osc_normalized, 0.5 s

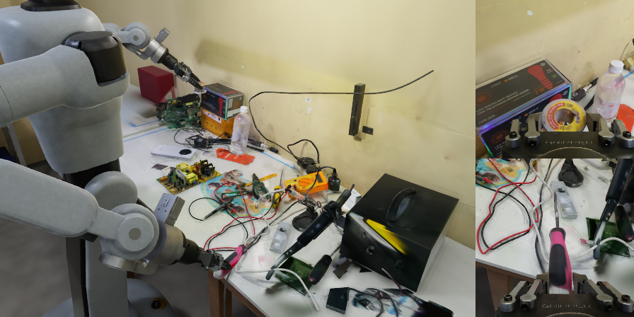R 124 -443 75, 69 3 -73, 26 -94 21, 30. L 525 245 247, 63 -43 -64, -55 -83 0, 56. Camera -217 -922 684, 54 68 -49, 78 -62 0

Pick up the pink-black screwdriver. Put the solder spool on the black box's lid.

[-0.002, -0.003, -0.001, 0.000, 0.000, 0.000, 1.00, 0.038, 0.087, 0.085, 0.006, -0.003, 0.032, 0.71]
